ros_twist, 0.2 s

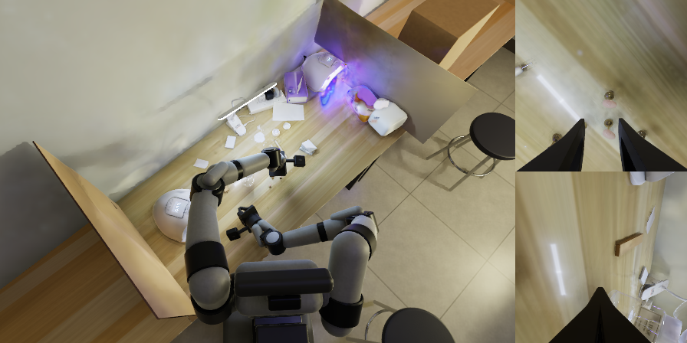R 322 103 47, 67 49 -55, 45 32 83, 0. L 475 -63 64, 7 -20 -98, -100 1 -7, 28. Camera -39 50 1174, 42 -2 -91, -4 -100 0

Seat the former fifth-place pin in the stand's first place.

right_twist: {linear: {x: 0.004, y: 0.001, z: 0.005}, angular: {x: 0.00, y: -0.01, z: 0.02}}
right_gripper: {position: 0.000}
left_twist: {linear: {x: 0.001, y: 0.087, z: -0.043}, angular: {x: 0.02, y: 0.02, z: 0.02}}
left_gripper: {position: 0.029}
